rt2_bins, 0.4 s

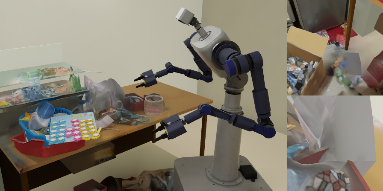R 442 -429 207, 94 0 -35, 10 -96 27, 82. L 417 418 198, 89 0 -45, 0 -100 0, 79. Camera 623 1777 914, -10 -93 -34, -99 11 0

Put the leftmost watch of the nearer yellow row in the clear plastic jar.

0 128 128 128 128 128 128 0 207 103 169 128 161 128 49
